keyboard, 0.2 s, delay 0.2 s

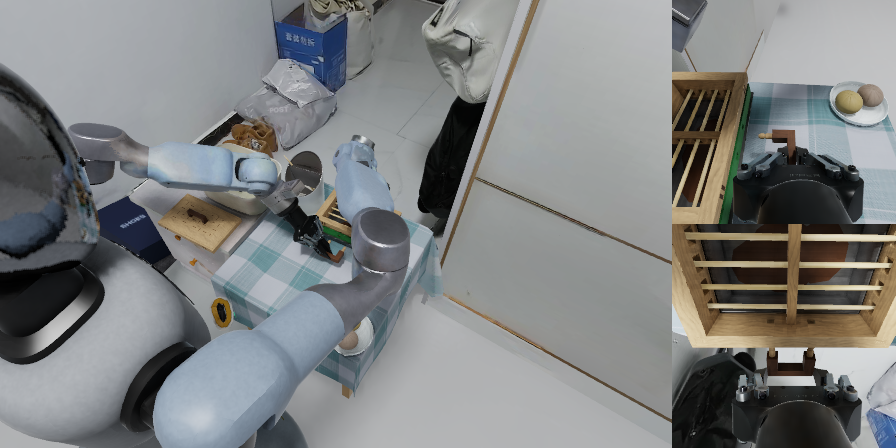R 115 918 865, 25 84 49, -89 0 46, 62. L -22 938 640, 59 74 -32, -48 0 -88, 12. Camera 1001, 0 78 62, 100 0 0

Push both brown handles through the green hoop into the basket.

R> a1 f4 x41 L> d5 w1 x12
